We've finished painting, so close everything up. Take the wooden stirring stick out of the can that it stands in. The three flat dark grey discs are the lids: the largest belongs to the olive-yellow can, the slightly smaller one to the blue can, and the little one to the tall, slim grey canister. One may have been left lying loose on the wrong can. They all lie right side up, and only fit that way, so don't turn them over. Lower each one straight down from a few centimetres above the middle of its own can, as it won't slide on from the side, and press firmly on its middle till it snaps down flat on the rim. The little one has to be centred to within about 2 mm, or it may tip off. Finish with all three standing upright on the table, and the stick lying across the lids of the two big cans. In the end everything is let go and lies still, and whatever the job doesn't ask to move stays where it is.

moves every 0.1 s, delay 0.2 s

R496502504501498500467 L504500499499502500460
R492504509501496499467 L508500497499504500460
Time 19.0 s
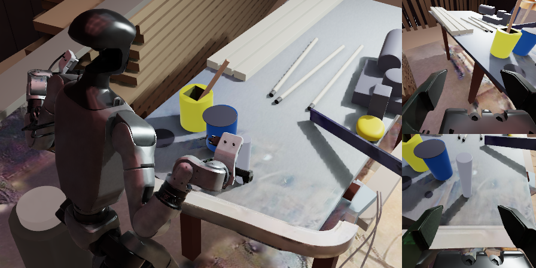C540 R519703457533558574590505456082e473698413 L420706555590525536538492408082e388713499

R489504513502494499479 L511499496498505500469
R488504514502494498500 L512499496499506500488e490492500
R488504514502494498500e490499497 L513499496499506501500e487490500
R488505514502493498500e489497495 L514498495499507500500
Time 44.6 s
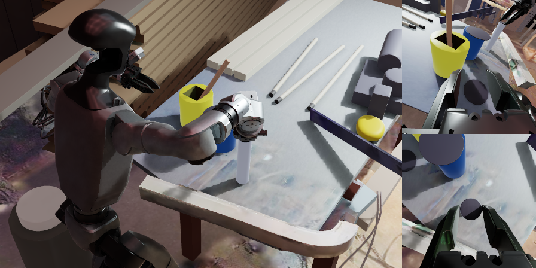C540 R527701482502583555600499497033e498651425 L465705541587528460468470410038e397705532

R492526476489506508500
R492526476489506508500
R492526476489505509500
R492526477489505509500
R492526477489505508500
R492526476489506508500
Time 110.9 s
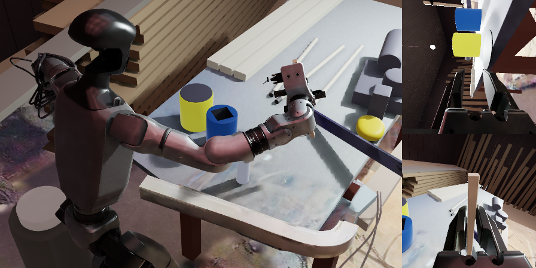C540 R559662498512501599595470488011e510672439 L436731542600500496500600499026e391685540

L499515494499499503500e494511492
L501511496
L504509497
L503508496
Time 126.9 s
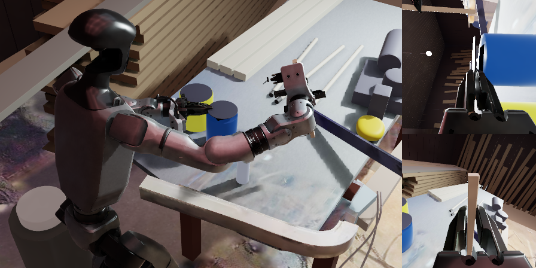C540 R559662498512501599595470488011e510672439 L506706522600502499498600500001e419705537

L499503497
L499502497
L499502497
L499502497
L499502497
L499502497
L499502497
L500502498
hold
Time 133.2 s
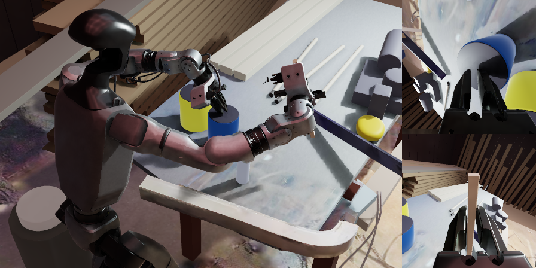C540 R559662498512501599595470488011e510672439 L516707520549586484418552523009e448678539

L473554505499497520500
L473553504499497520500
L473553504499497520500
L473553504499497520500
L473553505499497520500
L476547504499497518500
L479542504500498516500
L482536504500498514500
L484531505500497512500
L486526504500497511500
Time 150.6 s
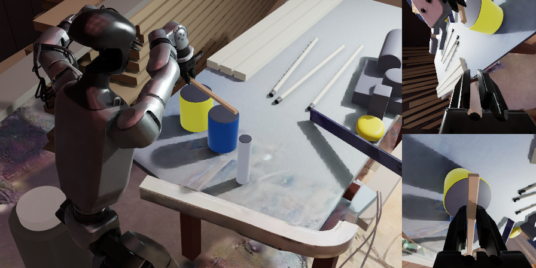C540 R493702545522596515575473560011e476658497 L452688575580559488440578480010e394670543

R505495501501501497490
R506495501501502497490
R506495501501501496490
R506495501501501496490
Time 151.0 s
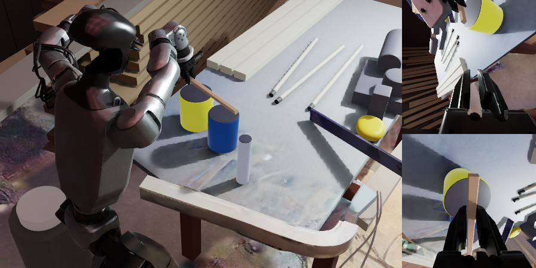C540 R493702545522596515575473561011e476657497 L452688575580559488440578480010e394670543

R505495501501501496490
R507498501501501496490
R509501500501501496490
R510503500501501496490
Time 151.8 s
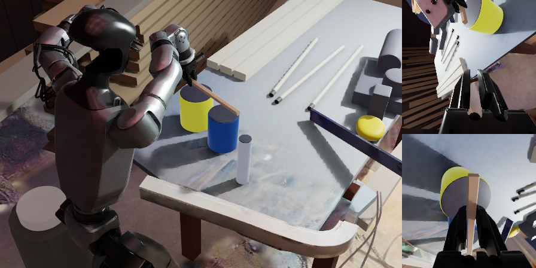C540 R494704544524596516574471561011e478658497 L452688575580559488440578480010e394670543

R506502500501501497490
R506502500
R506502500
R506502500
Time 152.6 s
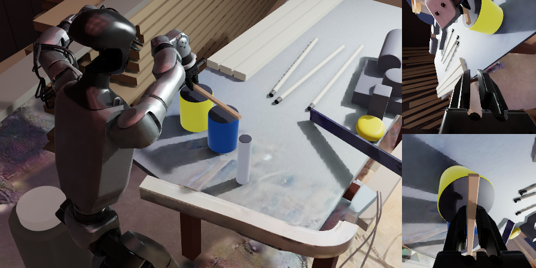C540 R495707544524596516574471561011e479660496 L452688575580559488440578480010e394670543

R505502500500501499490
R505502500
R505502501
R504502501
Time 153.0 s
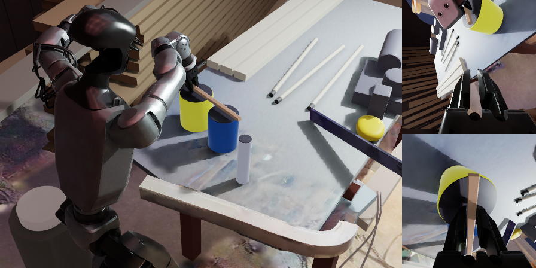C540 R495708544524596516574471561011e480660496 L452688575580559488440578480010e394670543

R504500501
R504500501
R503500500
R503500500
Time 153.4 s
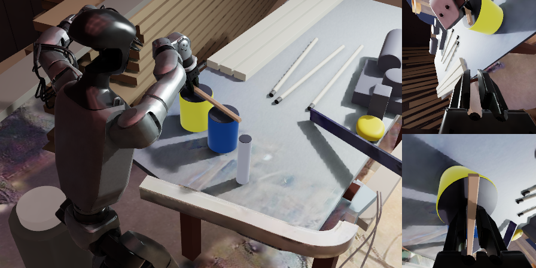C540 R495709544523596516574472561011e480661496 L452688575580559488440578480010e394670543

R503500500
R503499500
R503499500
R503500500
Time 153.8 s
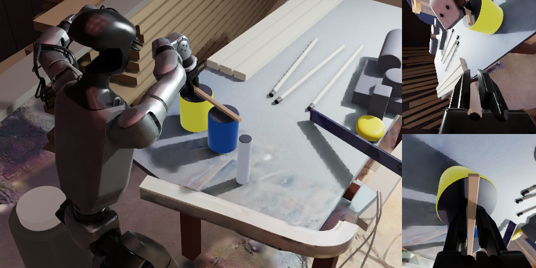C540 R496709544524596516574471561011e480661496 L452688575580559488440578480010e394670543

R503500500
R503499500
R503499500
R503500500
R503500500
R503500500500501498518
R503500500500501498518
R503500499500501498515
R500501498
R500502498
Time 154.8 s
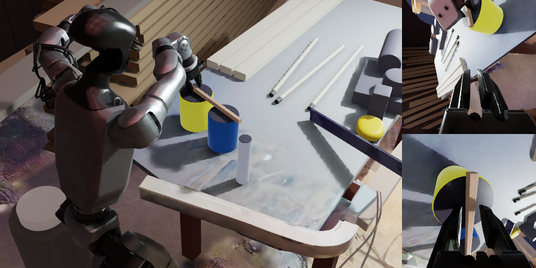C540 R496709545526595518574469560026e480661496 L452688575580559488440578480010e394670543

R501502499
R501502499
R499496498
R498490496
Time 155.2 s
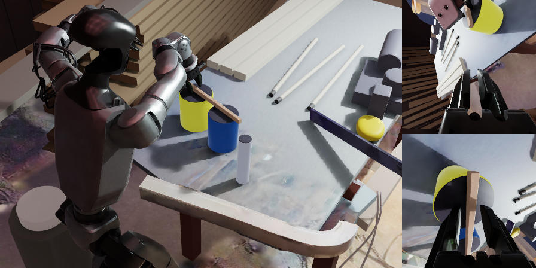C540 R496709545525595518574469560027e480660496 L452688575580559488440578480010e394670543

R497485496
R500480498
R501482498
R503482497
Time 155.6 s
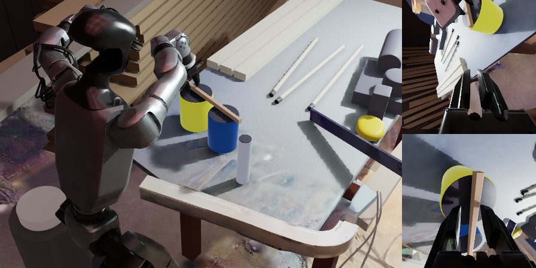C540 R494706543523596516574472561028e480659496 L452688575580559488440578480010e394670543

R504482496
R504480497
R504480496
R504480496
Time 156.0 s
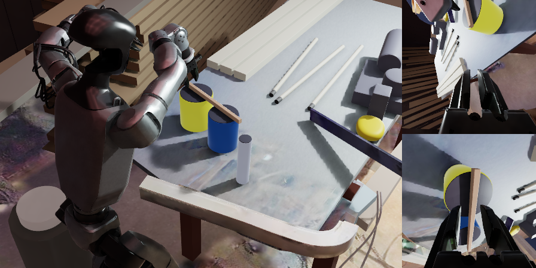C540 R494701542523596516574472561028e481655495 L452688575580559488440578480010e394670543

R504480496
R503483497
R504488498
R505493500e496493498
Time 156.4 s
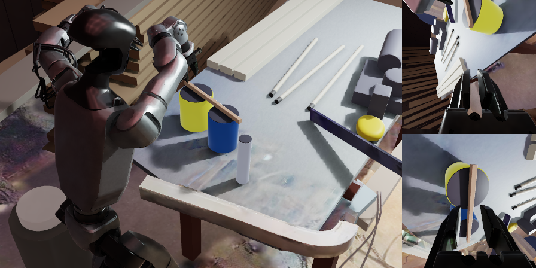C540 R493695541524596516574472561028e481651494 L452688575580559488440578480010e394670543

R505495501e496494499
R505496501
R504497501
R505496501
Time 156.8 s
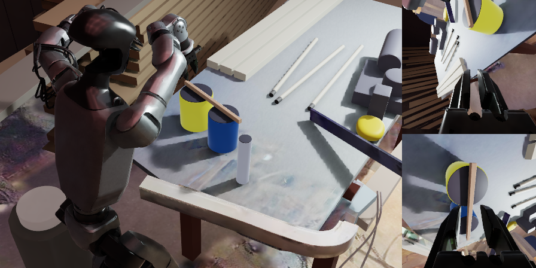C540 R493694540523596516574472561028e480649493 L452688575580559488440578480010e394670543

R505495501
R505495502
R505495502501501498500
R506495502501501497500
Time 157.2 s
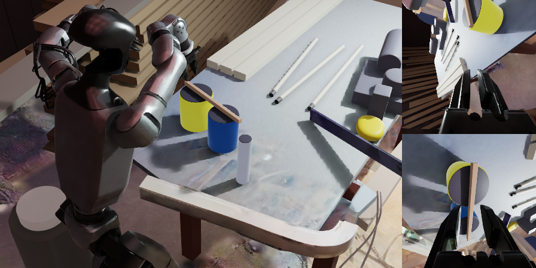C540 R493694540523596515574472562028e480649493 L452688575580559488440578480010e394670543

R505495501501501497500
R505496501501501497500
R504495502502501497500
R505495502502501497500
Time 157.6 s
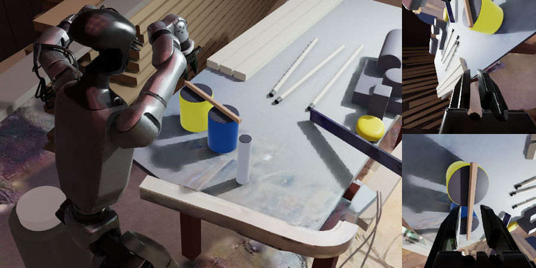C540 R493694540523596515574473562028e480649493 L452688575580559488440578480010e394670543

R505495502502502497500
R505495501501502498500
R505495501501502498500
R504495501501501498500
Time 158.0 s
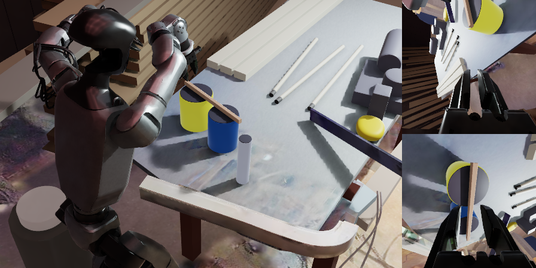C540 R493694540523596515573472562028e480649493 L452688575580559488440578480010e394670543

R505495502502501497500
R505495502502501497500
R505495502502501497500
R504495502501502497500
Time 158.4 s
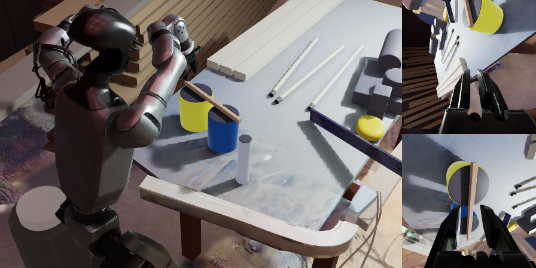C540 R493694540523596515573473562028e480649493 L452688575580559488440578480010e394670543

R504495502501502498500
R505495501502502498500
R506495501502501497500
R505495501502501497500
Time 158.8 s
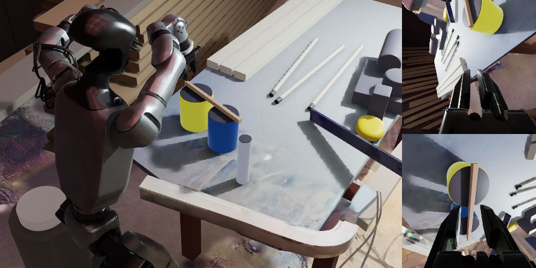C540 R493694540523596515574473562028e480649493 L452688575580559488440578480010e394670543

R504496502501501497500
R504496502501502498500
R505495502501502498500
R505495501501502497500
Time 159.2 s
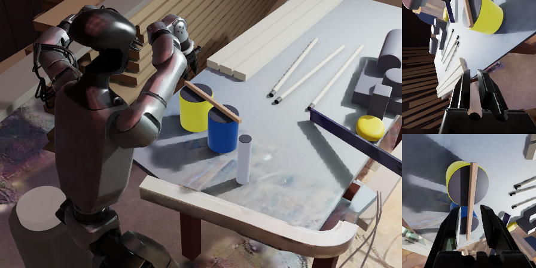C540 R493694540523596515574472562028e480649493 L452688575580559488440578480010e394670543

R505496501501501497500
R505496501502501497500
R505496502502501497500
R505495502502501497500
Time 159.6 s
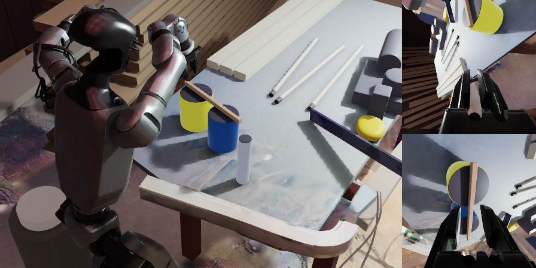C540 R493694540523596515574473562028e480649493 L452688575580559488440578480010e394670543

R504496502501501497500
R504496502501501498500
R504496502501502498500
R505495501501502497500
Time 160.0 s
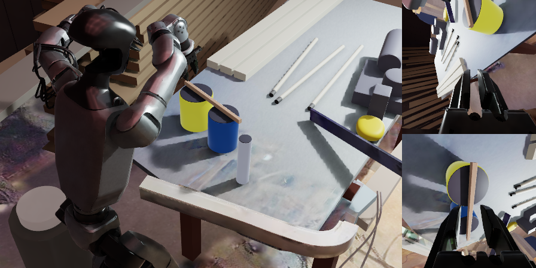C540 R493694540523596515574472562028e480649493 L452688575580559488440578480010e394670543

R505496501501502497500
R505496501501501497500
R505495501502501497500
R505495501502501497500
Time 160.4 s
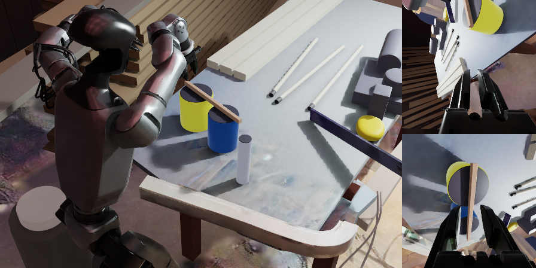C540 R493694540523596515574473562028e480649493 L452688575580559488440578480010e394670543

R505495502502502497500
R504496502501502498500
R505495502501502498500
R505495501501501497500
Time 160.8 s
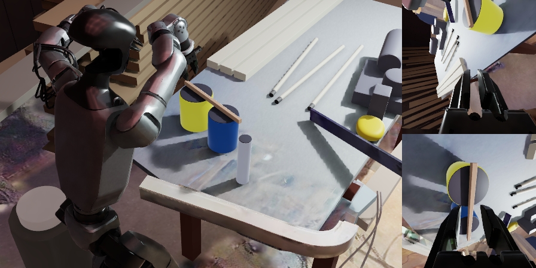C540 R493694540523596515574473561028e480649493 L452688575580559488440578480010e394670543

done
